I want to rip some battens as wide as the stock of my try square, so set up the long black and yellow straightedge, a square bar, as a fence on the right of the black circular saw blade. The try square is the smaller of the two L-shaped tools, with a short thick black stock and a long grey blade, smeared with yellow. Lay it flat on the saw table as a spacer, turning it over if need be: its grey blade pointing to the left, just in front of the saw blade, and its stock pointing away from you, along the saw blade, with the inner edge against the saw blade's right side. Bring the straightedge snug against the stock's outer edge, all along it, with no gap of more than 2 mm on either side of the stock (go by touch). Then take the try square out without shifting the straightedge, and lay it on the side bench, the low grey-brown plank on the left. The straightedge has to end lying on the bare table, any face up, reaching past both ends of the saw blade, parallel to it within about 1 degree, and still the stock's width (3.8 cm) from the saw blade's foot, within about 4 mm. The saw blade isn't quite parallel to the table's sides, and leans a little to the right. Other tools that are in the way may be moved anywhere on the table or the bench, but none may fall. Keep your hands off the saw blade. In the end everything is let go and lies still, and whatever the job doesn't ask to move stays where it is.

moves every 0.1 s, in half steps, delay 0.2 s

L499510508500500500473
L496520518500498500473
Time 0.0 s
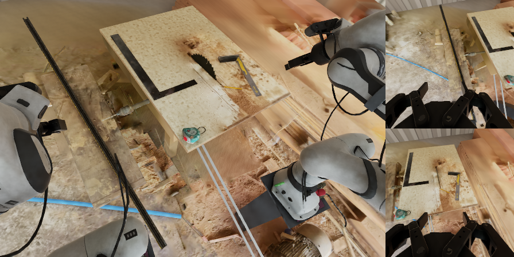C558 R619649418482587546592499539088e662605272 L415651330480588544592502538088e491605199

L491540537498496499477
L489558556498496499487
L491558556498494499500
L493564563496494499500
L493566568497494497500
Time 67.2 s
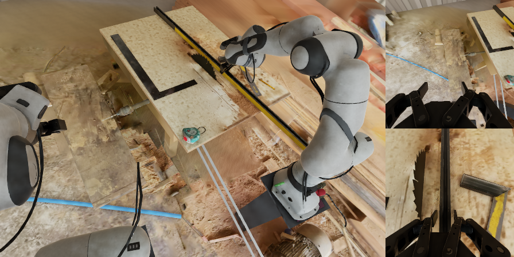C558 R577739493480596522580503560045e618608390 L415651330480588544592502538088e471610190

R500508500
R499506502
R499506504
R499506504
R498504506
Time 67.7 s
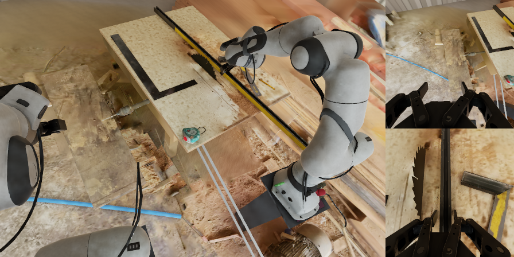C558 R578740492481596521580503560045e618608390 L415651330480588544592502538088e471610190

R500498506
R499490508
R502468511
R506446513
R526430522497508497517
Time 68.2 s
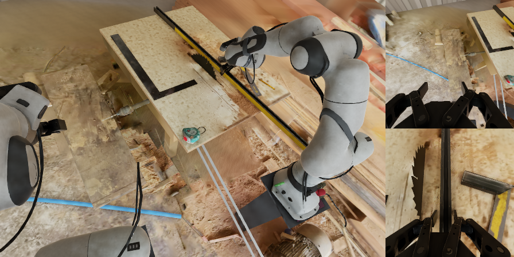C558 R577740493480596521580503560045e618608390 L415651330480588544592502538088e471610190

R546418527493514495517
R568430534490522492515
R580446538487526489506
R579466536487528489500
R575480539487528489500
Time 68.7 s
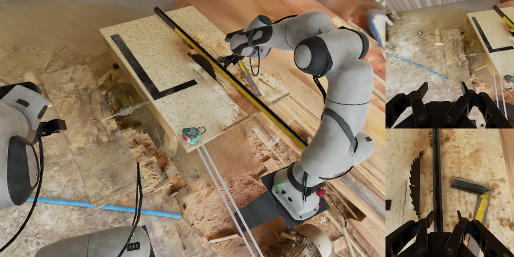C558 R586729499484597518585505553062e620606389 L415651330480588544592502538088e471610190

R567490538489526490500
R558498539489524490500
R548502538491520490500
R532504530494514492500
R526504528496512492500
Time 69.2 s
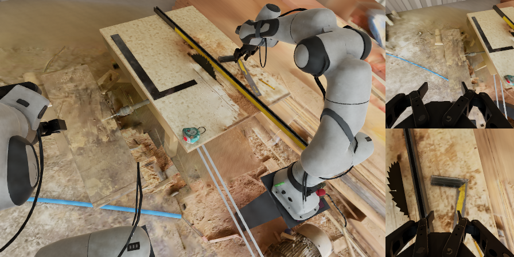C558 R600726504491599512592504538062e621607390 L415651330480588544592502538088e471610190

R526502524496512492500
R524500521496510494500
R524498521496510494500
R522498521498508495500
R522500521498508495500
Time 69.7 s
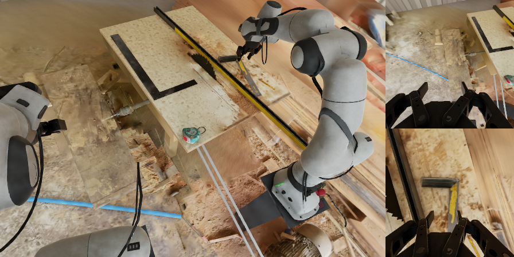C558 R604726507493599509594503533062e621611393 L415651330480588544592502538088e471610190

R517500517498508495500
R516500516498506495500
R514500515499506496500
R511500512499504496500
R507500509499504496500
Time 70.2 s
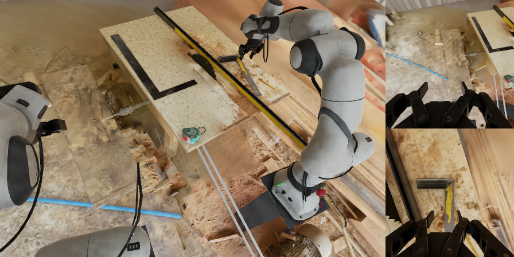C558 R607726509495600507595503530062e622612394 L415651330480588544592502538088e471610190

R506500506
R504500508
R504500506
R504500506
R503502503
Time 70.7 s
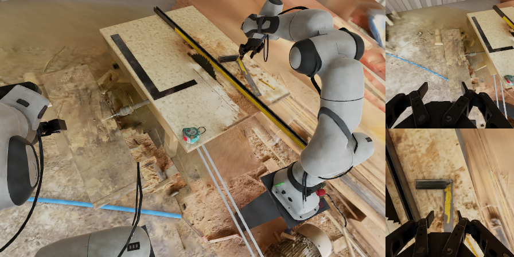C558 R607726510496600507596502529062e622613395 L415651330480588544592502538088e471610190

hold
hold
hold
hold
hold
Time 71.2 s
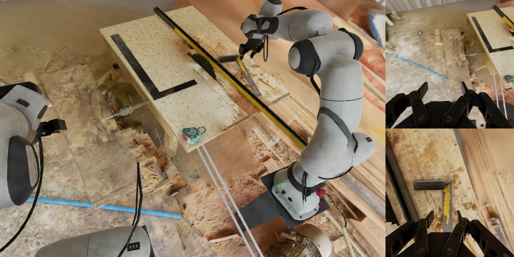C558 R608726510497600507596501528062e621614395 L415651330480588544592502538088e471610190

R500510500
R500522500
R501544498
R498558499
R497562503
R495546509
R492538512508500503500
R491530514507500505500
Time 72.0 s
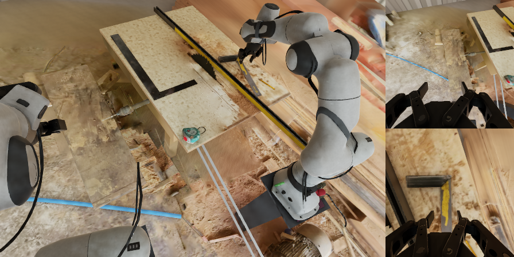C558 R609735508498600504596500528062e621617397 L415651330480588544592502538088e471610190

R490526511507500505500
R490526511507500505500
R492524512507500505500
R492518512507500505500
R490518511507500505500
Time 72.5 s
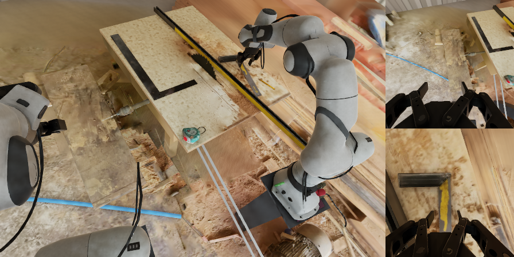C558 R609740508499600505596500528062e620619398 L415651330480588544592502538088e471610190

R490518511506500506500
R490516511506500506500
R490514511506500506500
R492510512507500505500
R490506511507500505500
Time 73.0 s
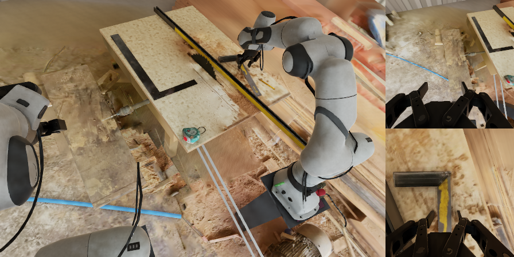C558 R609742508499600505596500528062e620621399 L415651330480588544592502538088e471610190

R490504511507498505500
R490504511507498505500
R490504511505498504500
R491504507504500506500
R494502504
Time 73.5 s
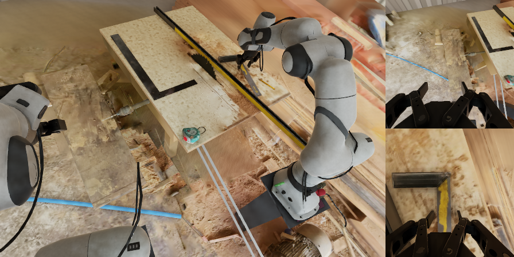C558 R609743509498600506596500528062e620621399 L415651330480588544592502538088e471610190

hold
hold
hold
R499500496
R498500495
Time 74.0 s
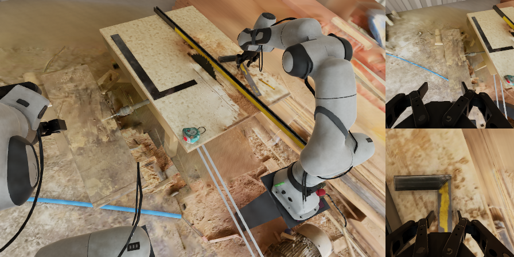C558 R608743510496600508596501528062e621622400 L415651330480588544592502538088e471610190

R499500496
R499500496
hold
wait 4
R501496498500500500460
R501496498500500500460
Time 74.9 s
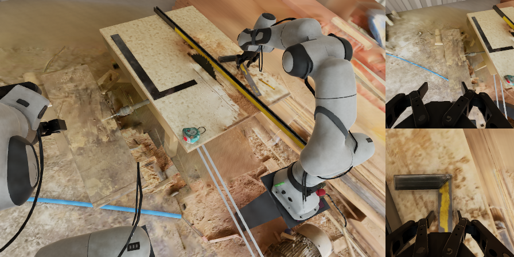C558 R608744510496600508596502528062e621622400 L415651330480588544592502538088e471610190

R501496498500500500460
R501496498498500499460
R501496498498500499460
R501498498498500499464
R501498498498500499464
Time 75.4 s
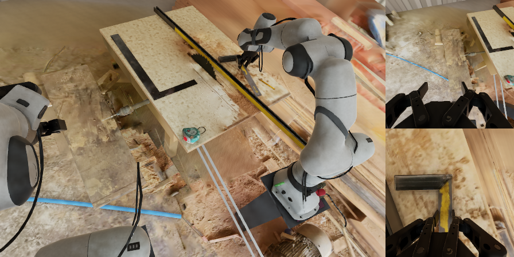C558 R608744510496600508596502528036e621621400 L415651330480588544592502538088e471610190

R501498498498500499464
hold
hold
hold
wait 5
R501494503
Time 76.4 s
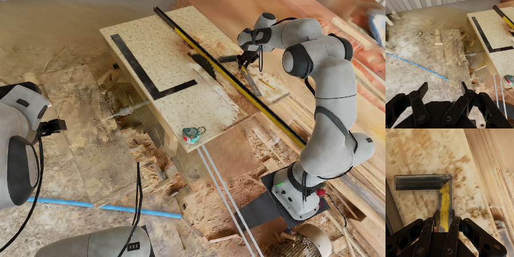C558 R608744509496600507596502528036e621621400 L415651330480588544592502538088e471610190

R501488503
R500456506
R499426508
R501420509
R502426507
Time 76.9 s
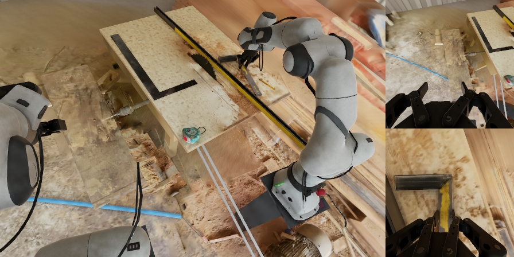C558 R607740509496600506596502528036e621620399 L415651330480588544592502538088e471610190

R503454503
R504480501
R504498499
R504506499
R504506499
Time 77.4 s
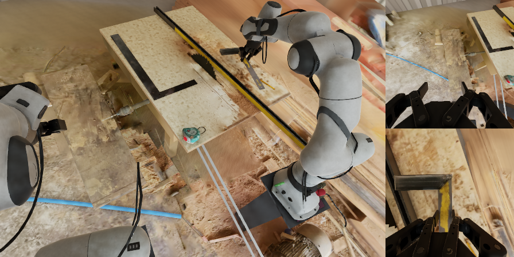C558 R607730510495600507596503528036e622616397 L415651330480588544592502538088e471610190

R502504501
R501502503
R501502504
R501502504
R501502504
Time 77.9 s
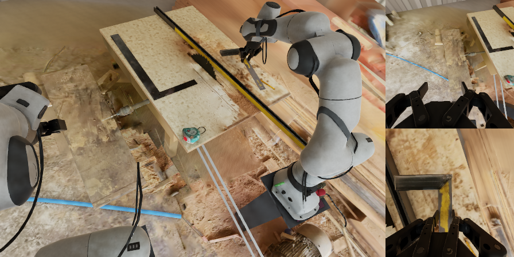C558 R608731510496600506596502528036e622616397 L415651330480588544592502538088e471610190

R501502504
R501502504
R501502504
R499502504
R499502504
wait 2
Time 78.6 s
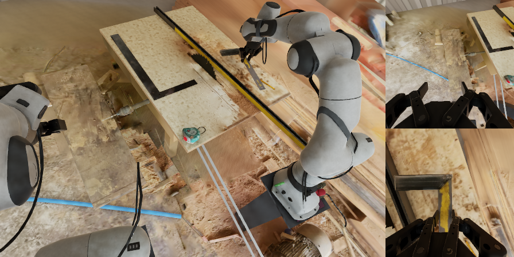C558 R608731510496600507596501528036e622616397 L415651330480588544592502538088e471610190

hold
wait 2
R494498487500504500490
R490496475501510498490
R479494446501522498490
R473488421501532498490
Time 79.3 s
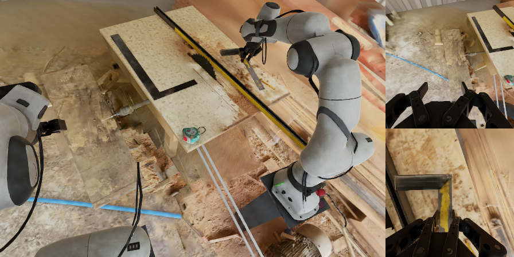C558 R607732510497600507596501526036e621615396 L415651330480588544592502538088e471610190

R474482417501530498490
R473476406498532499490
R476472398498536499490
R481474402498534499490
R480474400501536498490
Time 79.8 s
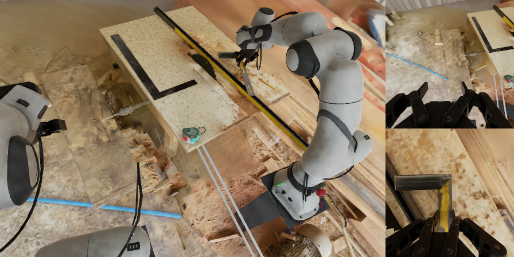C558 R601732499500600508600500507036e616609390 L415651330480588544592502538088e471610190

R477476395501538498490
R479478402500534500490
R476478398500536500490
R476476398500538500490
R482476407500534500490
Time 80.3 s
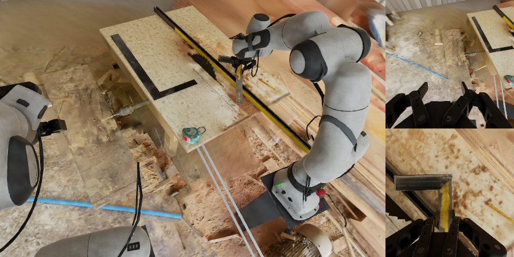C558 R595731483503600508599498484036e613601380 L415651330480588544592502538088e471610190

R479476404500536500490
R477476403500538500490
R478476410500534500490
R475476407500536500490
R474476404500538500490
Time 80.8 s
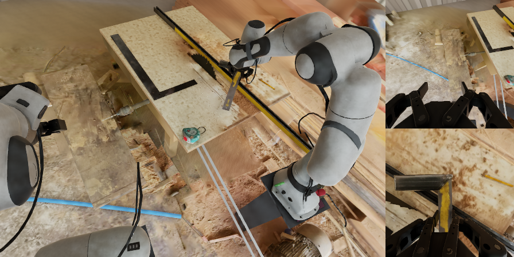C558 R589729468507599507592496461036e611594371 L415651330480588544592502538088e471610190

R478476412500534500490
R475476409500536500490
R475476407500538500490
R477476414499534502490
R477478409499536502490
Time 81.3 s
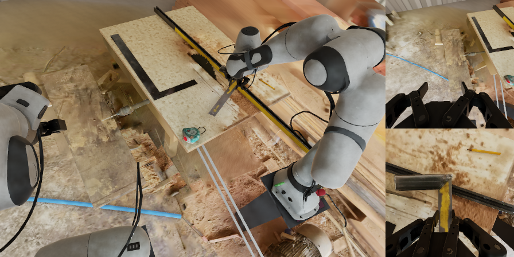C558 R583728453510599506581495441036e611590362 L415651330480588544592502538088e471610190

R475478407499538502490
R483480422500532500490
R486490442499524502490
R492502461497520501490
R500516487497514501490
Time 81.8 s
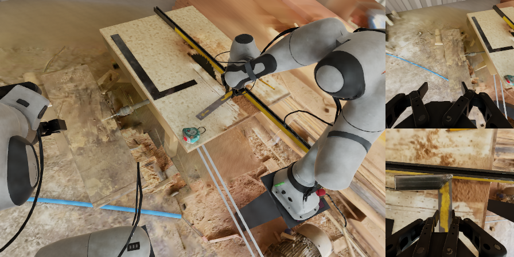C558 R578727439512599505567495426036e613587356 L415651330480588544592502538088e471610190

R502530507499508502490
R494538523
R486544535
R476544545
R466540554
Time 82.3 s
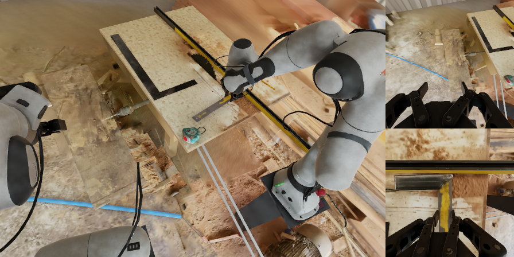C558 R578732438512599504562496422036e610588357 L415651330480588544592502538088e471610190

R460534560
R457530563
R456524565
R454518565
R453514562493498502490
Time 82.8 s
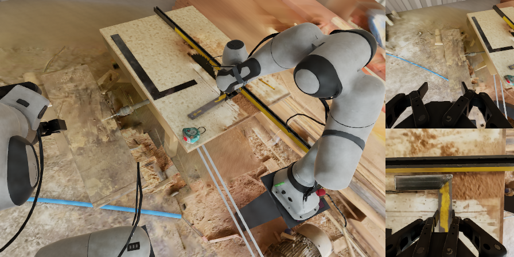C558 R572738446512599506561497421036e603594362 L415651330480588544592502538088e471610190

R452512558491498501490
R454510554491498501490
R458510547491498501490
R465508539489498500490
R476508526489498500490
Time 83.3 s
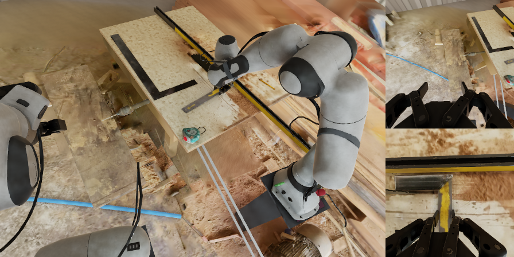C558 R565739457512599508561499421036e598600367 L415651330480588544592502538088e471610190

R478506520489498502490
R480506514490498503490
R481504512490498503490
R481504512489498502490
R482504509489498502490
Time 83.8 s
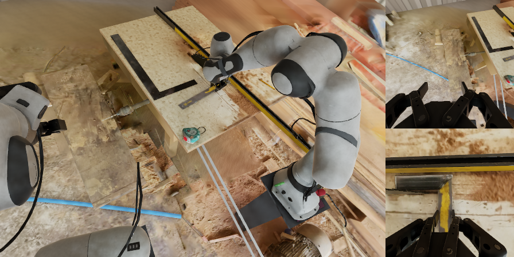C558 R561740461512599508561498421036e595604370 L415651330480588544592502538088e471610190

R481504506489498502490
R480504502490498503490
R484504499490498503490
R487502495489498502490
R489502494489498502490
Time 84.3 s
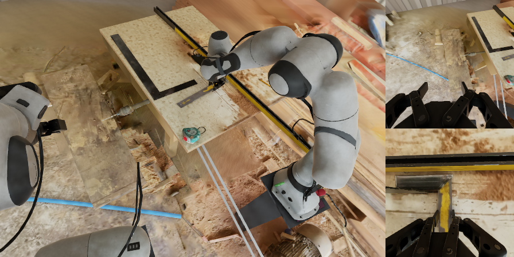C558 R559741463512599508562498421036e594606371 L415651330480588544592502538088e471610190

R491502495489498502490
R491500495490498503490
R491500495490498503490
R491500495490498503490
R493500495493498502490
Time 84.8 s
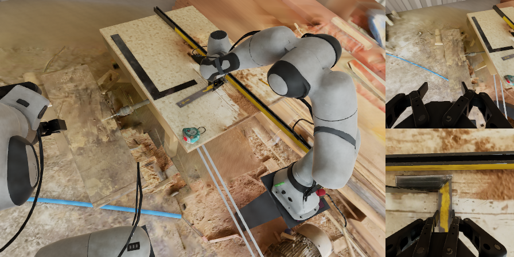C558 R559741463512599506561497421036e594607372 L415651330480588544592502538088e471610190

R493502495
R493502495
R495502496
R495502496
R495502496
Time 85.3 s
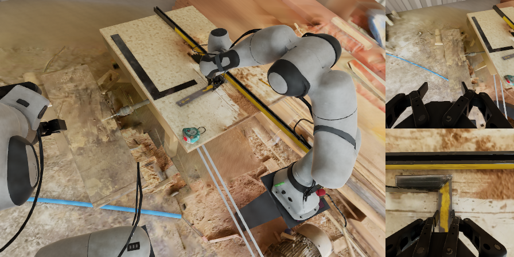C558 R558741463512599503562495421036e594607373 L415651330480588544592502538088e471610190

R495502496
R495502496
R495502496
R495502496
R495502496500498500524
R495500496500500500524
R495500496500500500524
R504500499503502499518
R520498509503504497509
R527498514503506497500
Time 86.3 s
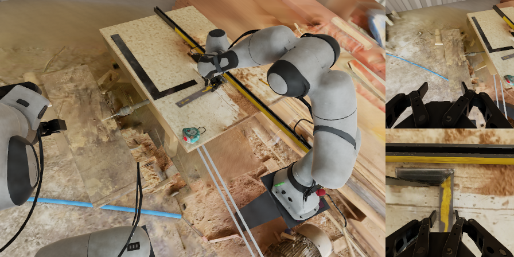C558 R554741461510599502564495423060e594607372 L415651330480588544592502538088e471610190

R525498513503506497500
R517500506
R508502501
R501502496
hold
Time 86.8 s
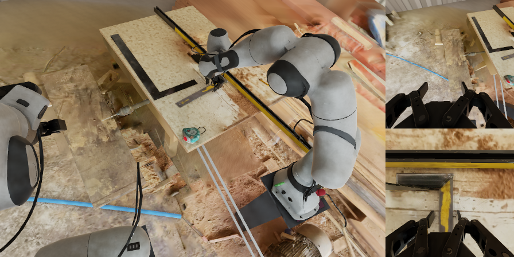C558 R558741463511599503563495422060e594607372 L415651330480588544592502538088e471610190

hold
hold
hold
R501490503
R504480506
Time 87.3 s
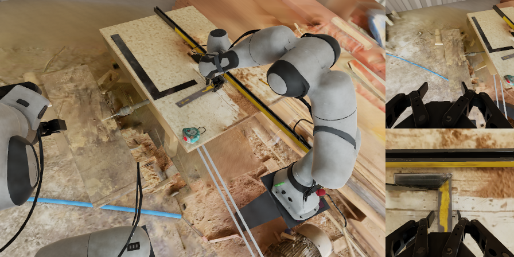C558 R558741462512599503562495421060e594607372 L415651330480588544592502538088e471610190

R514450515499500502500
R523420525
R542418538495500507500
R558426546490500511500
R565446546487498514500
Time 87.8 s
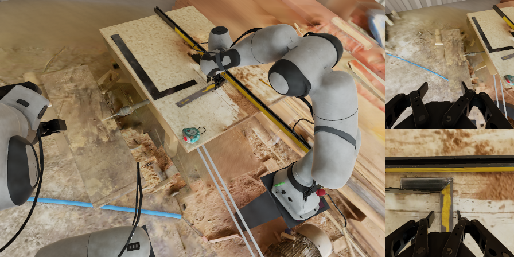C558 R560735466511599504561497421060e596605373 L415651330480588544592502538088e471610190

R568470553484498516500
R561486555481498519500
R554494557480498521500
R533500545483498517500
R527506556486496516500
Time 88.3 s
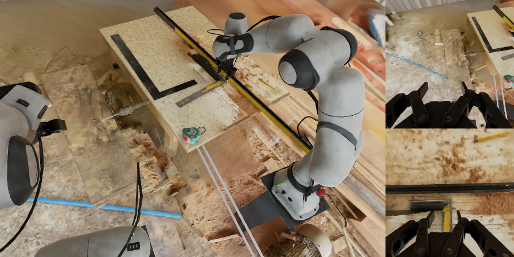C558 R575729476505600498559496420060e604604377 L415651330480588544592502538088e471610190

R519510566486496516500
R521512579485496518500
R513512566488496517500
R515518573488496517500
R514522577488496517500
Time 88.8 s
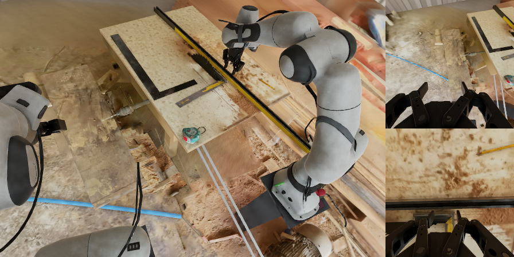C558 R583729486499600493559495419060e608609386 L415651330480588544592502538088e471610190

R508520575490496518500
R504540563490496516500
R495554545491496514500
R488550530494496513500
R476544513494494511500
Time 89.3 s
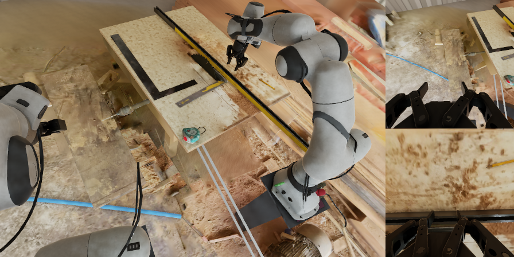C558 R588734496494599489558494419060e611618394 L415651330480588544592502538088e471610190

R471534503497494509500
R472522501497494509500
R473510499499496510500
R473504499499496508500
R476500502499498508500
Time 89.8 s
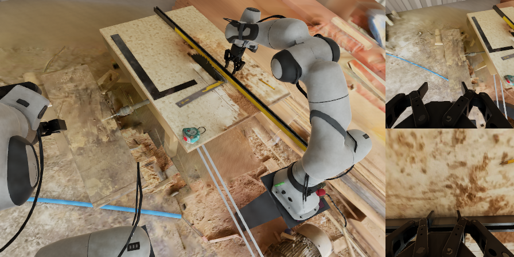C558 R585741496493599486559493420060e611624397 L415651330480588544592502538088e471610190

R477500500499498508500
R475500498499498508500
R474498495499498508500
R473498493500498506500
R475498493500500506500
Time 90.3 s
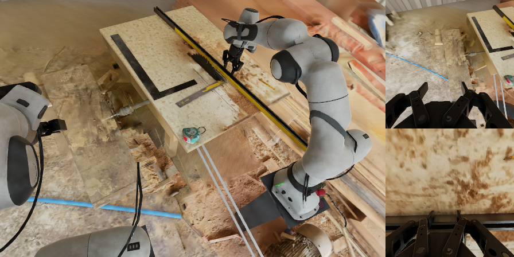C558 R583741495493599486560493420060e611624397 L415651330480588544592502538088e471610190

R475498493500500506500
R479498495500500506500
R482498496500500506500
R486498497500500506500
R486498497500502506500
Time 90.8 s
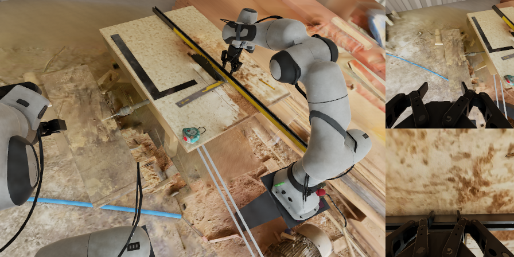C558 R582741495493599486560493421060e610624397 L415651330480588544592502538088e471610190

R486498497500502506500
R488498498500500506500
R491498497
R494500498
hold
hold
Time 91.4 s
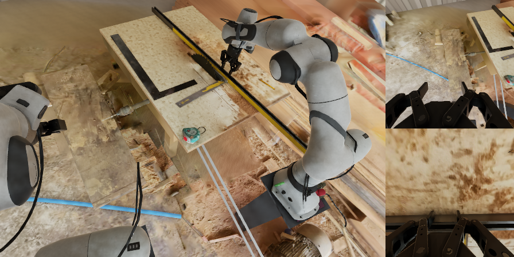C558 R580741494491599486560494420060e610624397 L415651330480588544592502538088e471610190

hold
hold
R503496499
R503496499
R503496499
